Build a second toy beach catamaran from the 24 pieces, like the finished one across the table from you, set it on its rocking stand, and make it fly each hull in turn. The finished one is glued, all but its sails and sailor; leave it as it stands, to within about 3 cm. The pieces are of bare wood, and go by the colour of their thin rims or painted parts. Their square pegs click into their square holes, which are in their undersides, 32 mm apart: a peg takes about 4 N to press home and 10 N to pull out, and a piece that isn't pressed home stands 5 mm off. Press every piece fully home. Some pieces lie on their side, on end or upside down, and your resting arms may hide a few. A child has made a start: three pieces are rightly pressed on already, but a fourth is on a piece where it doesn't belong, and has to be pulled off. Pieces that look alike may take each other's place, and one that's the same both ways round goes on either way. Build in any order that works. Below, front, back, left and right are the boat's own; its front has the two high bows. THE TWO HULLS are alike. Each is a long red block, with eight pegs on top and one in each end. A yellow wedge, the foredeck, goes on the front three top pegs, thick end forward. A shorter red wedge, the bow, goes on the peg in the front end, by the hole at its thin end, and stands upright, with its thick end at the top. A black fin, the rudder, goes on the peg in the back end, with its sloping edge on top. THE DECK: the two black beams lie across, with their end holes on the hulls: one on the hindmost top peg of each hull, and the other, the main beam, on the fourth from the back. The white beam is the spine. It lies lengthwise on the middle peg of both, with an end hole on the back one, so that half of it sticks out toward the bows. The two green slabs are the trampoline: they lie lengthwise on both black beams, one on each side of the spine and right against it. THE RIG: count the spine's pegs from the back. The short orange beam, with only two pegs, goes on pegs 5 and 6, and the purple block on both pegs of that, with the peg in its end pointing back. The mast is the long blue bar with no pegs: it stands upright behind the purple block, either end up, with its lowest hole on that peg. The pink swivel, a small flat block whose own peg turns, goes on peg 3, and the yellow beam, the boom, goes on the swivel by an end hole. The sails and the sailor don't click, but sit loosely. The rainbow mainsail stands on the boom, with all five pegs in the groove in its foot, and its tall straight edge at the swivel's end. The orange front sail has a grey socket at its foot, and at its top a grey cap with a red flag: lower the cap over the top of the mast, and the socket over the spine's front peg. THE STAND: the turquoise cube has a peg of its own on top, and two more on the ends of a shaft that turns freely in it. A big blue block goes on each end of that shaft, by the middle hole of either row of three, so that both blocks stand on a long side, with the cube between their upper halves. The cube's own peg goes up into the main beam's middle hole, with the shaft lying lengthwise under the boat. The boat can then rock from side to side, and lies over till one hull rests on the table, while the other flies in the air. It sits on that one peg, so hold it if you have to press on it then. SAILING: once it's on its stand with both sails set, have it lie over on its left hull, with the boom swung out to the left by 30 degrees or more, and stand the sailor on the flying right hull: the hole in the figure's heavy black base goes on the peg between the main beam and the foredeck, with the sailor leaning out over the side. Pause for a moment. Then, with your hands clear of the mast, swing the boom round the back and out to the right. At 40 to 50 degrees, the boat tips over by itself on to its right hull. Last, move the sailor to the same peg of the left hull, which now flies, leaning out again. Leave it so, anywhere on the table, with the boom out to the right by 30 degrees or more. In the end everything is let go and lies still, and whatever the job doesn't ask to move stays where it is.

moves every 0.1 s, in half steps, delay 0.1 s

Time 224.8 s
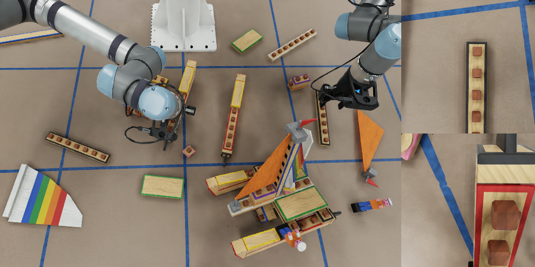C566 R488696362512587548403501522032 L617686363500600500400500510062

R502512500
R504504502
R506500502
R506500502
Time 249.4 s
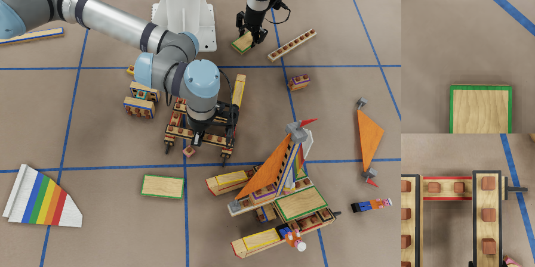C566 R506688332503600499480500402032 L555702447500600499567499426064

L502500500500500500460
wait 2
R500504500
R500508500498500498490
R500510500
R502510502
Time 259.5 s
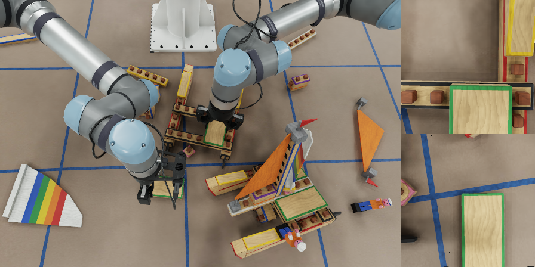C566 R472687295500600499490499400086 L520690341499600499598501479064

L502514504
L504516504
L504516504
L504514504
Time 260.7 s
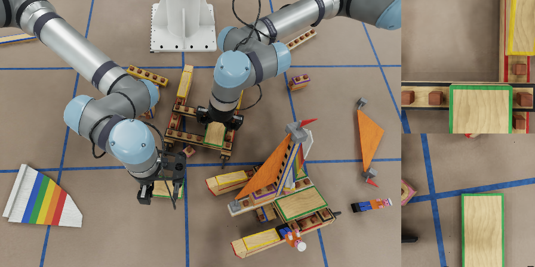C566 R472687295500600499490499400086 L520691341499600499598501479064

R508526498 L504508506498500498518
R512548499502498500500 L504508506498500498518
R518562499 L504508506500500500518
R518572499 L502490506500500500515
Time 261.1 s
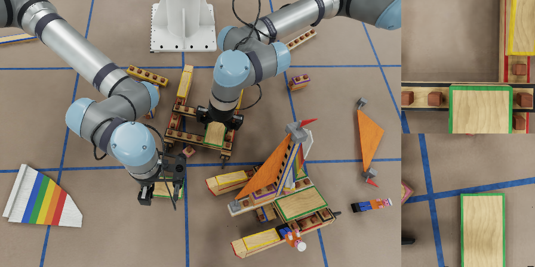C566 R472690295500600500491500400086 L520691341500600498598500479081

R514576501 L500470504
R510566500 L506450510
R508554500 L511438517500502500500
R506536502 L536440544500510500500
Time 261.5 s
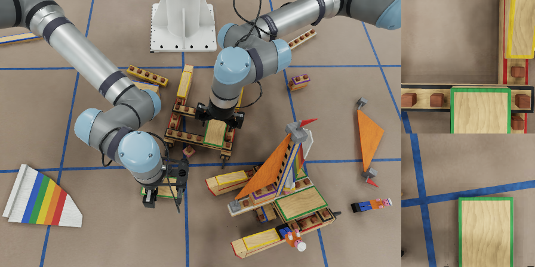C566 R473699294500600500491500400086 L520688342499600498598500479082

R504522502 L556446573502516498500
R504512502 L587462612502524498500
R504506500 L609478646502532498500
R504502500 L624490670502536498500
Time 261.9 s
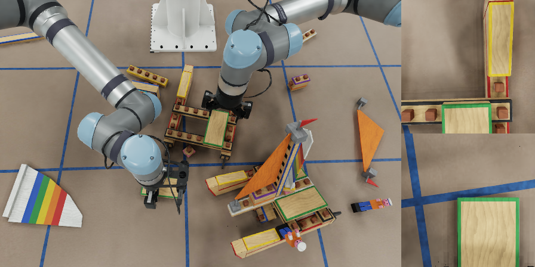C566 R473702294500600500491500400086 L528682351499600499596500472082

L635496683500540500500
L641498689500542500500
L643500691500542500500
L643498693500542500500
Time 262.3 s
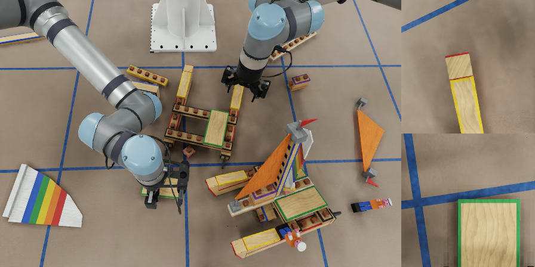C566 R474702294500600500491500400086 L544682373499600499590500456082

L643498693500542498500
L643498693500542498500
L643498693502544498500
L643498691502544498500
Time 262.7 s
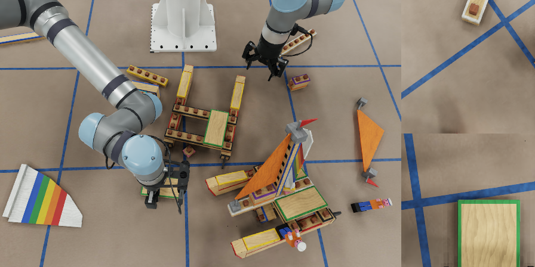C566 R474702294500600500491500400086 L562682396500600499581500441082

L641498689502542500500
L633498679500540500500
L624498666500536500500
L607496641500532500500
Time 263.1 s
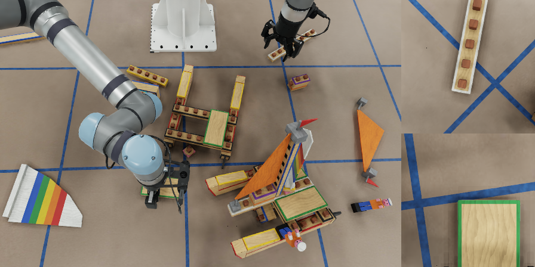C566 R474702295500600500491500400086 L578683419500600500570500428082

L590496621500528500500
L568496589500522500500
L551498567500516500500
L532498544500510500500
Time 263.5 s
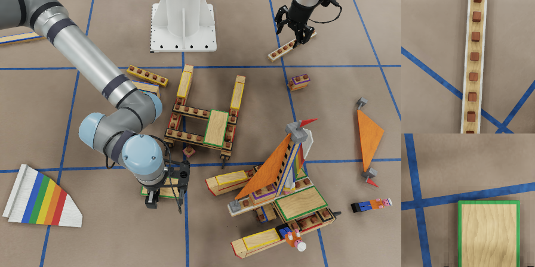C566 R474702295500600500491500400086 L589682433500600500561500421082

L519498525
L509498514
L506498506
L502500504
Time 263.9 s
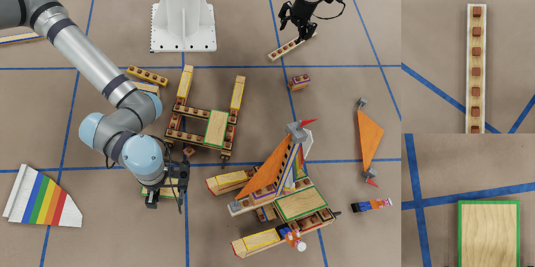C566 R474702295500600500491500400086 L591682436500600500559500420082

hold
hold
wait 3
R500500500500500500460 L500500498500500500460
R500500500500500500460 L500500498500500500460
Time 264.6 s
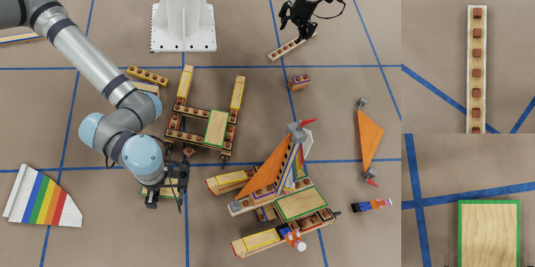C566 R474702295500600500491500400086 L591682436500600500559500419082

R500500500500500500460 L504512502500500500460
L508524504
R500500500500500500460 L512546507500500500467
R500500500500500500460 L516564509502500500481
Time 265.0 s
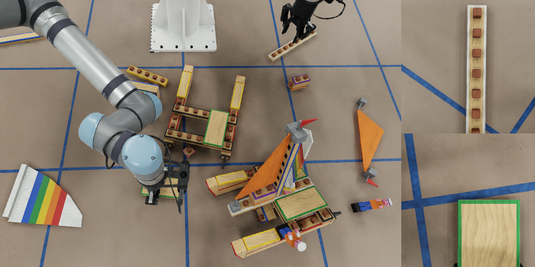C566 R474702294500600500491500400064 L592684436500600500559500419041

R500486500500500500460 L512574509502500500493
R500470500500500500460 L510578506502500500493
R505450512500490500490 L506568506
R511432523500480500490 L504556504
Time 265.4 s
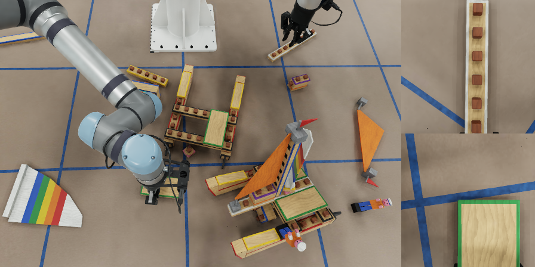C566 R474699295500600500493500400064 L593693437500600500559500419035

R525416557500450500490 L502538502
R540402586500422500490 L500524502
R552398617500396500490 L500514502
R563402641500378502490 L500508500
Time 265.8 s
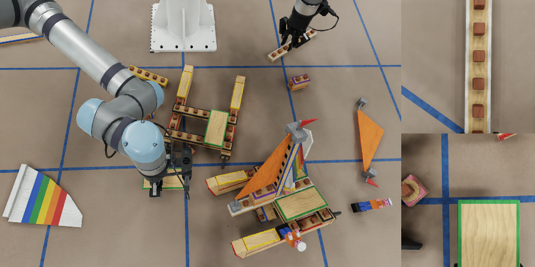C566 R478688303500600500521500402064 L593697437500600500559500419035

R568418656500366500490 L500506500
R570436662500362500490
R570462658500364500490
R567482651500368500490
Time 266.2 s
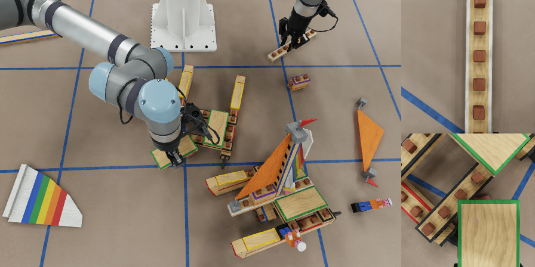C566 R485680319500600500565500424064 L593697437500600501559500419035

R559500635500382500490
R554510621500396500490
R543522596500418500490
R534530576500436500490
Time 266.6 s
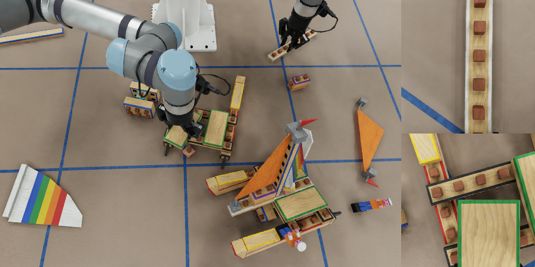C566 R492681335500600500593500462064 L593697437500600501559500419035

R524534551500458500490
R515536531500474500490
R509526518500486500490
R504520510500494500490
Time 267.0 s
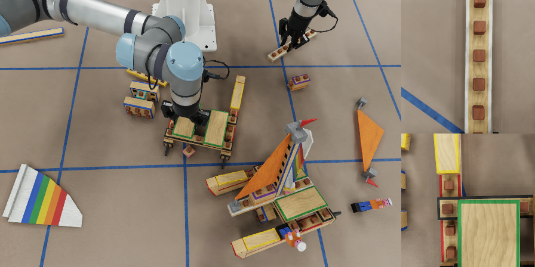C566 R495684340500600500598500478064 L593697437500600501559500419035

R502512506
R502506504
R502504504
R502502502
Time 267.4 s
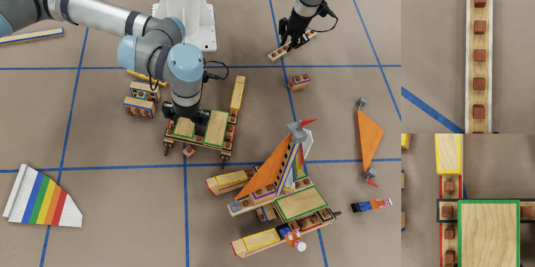C566 R495686341500600500598500480064 L593697437500600501559500419035

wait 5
R500502500
R500506500
R500508500
R500508500
R500508500
R498508500
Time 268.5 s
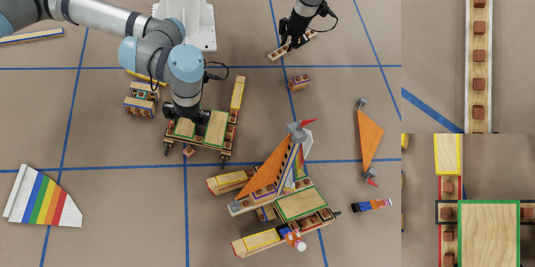C566 R495687341500600500598500480064 L593697437500600501559500419035

R498506500
R496506502
R496506502
R496506502
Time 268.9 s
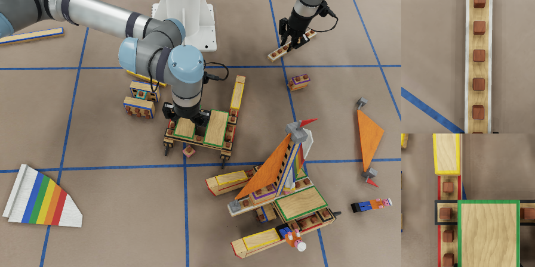C566 R495687341500600500598500480064 L593697437500600501559500419035

R498508500
R498510500
R500512500
R500512500
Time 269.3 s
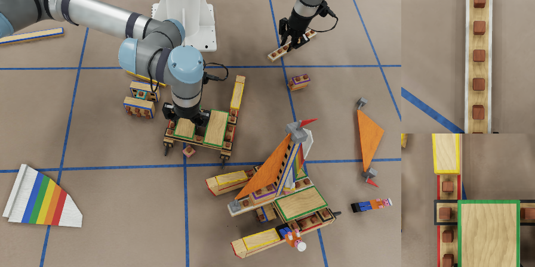C566 R495688341500600500598500480064 L593697437500600501559500419035

R500510500
R502510500
R502510500
R502510500
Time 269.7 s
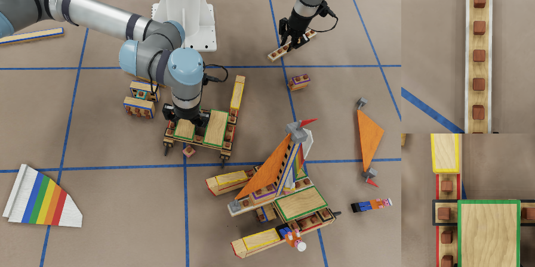C566 R495689341500600500598500479064 L593697437500600501559500419035

R500510500
R500500500
R500500500
hold
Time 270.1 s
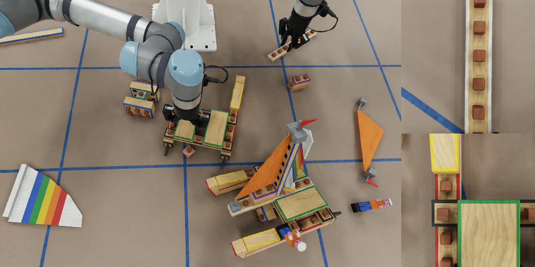C566 R495690341500600500598500479064 L593697437500600501559500419035

hold
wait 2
R500498500500500500518 L500500500500500500465
R500498500500500500518 L500500500500500500465
R500498500500500500518 L500500500500500500465
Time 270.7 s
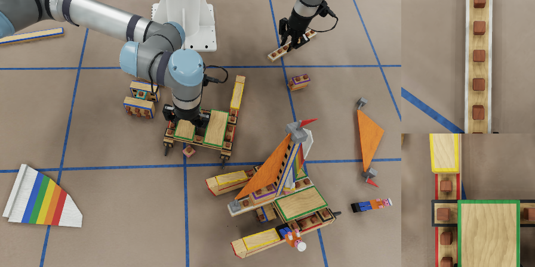C566 R495690341500600500598500479064 L593697437500600501559500419035

R500498500500500500518
R500482500500500500515 L500500500500500500478
R500464500 L500500500500500500486
R496448494502504498500 L500484500500500500487
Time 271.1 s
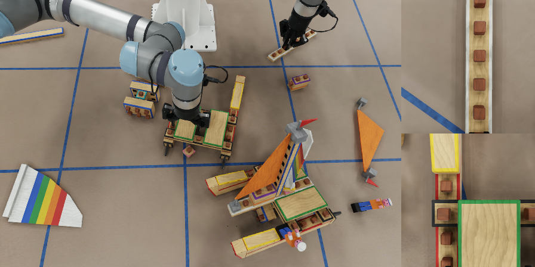C566 R495689341500600500598500479082 L593697437500600501559500419013

R493436488502508498500 L500468500500500500487
R472446461510528493500 L490450492500498500490
R455462438517548489500 L481436481500496500490
R432488411525568485500 L454434452498488500490
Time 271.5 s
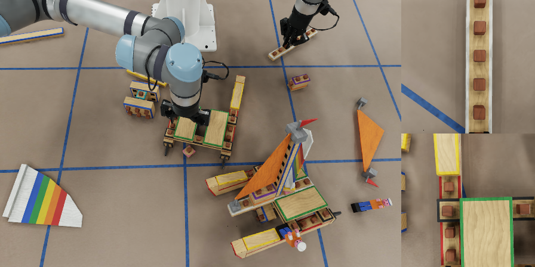C566 R493682338502600503595499470082 L592692436500600501560500420013

R417510392531584481500 L430436422498482500490
R415522392531584481500 L397436391500474500490
R419526396531580481500 L374434366500470500490
R434522417525564485500 L359432349500466500490
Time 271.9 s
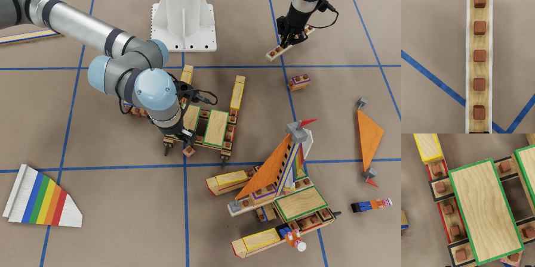C566 R485684327511599512582498443082 L584686427501600500566500425013

R447516435519550489500 L350430340500464500490
R464510456512532493500 L346432334500462500490
R475506473506520496500 L344438330500462500490
R485504483504510498500 L344448328500460500490
